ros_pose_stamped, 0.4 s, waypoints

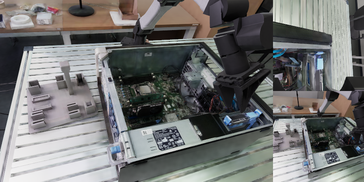R 439 381 190, 22 65 -73, 67 44 59, 41. Camera 799 167 512, -68 -12 -72, -29 95 12
pose: {position: {x: 0.4387, y: 0.3807, z: 0.1899}, orientation: {x: -0.381, y: -0.848, z: -0.367, w: 0.037}}
gripper: {position: 0.0413}

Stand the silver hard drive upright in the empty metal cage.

pose: {position: {x: 0.3954, y: 0.3623, z: 0.2642}, orientation: {x: -0.362, y: -0.840, z: -0.404, w: 0.015}}
gripper: {position: 0.0428}
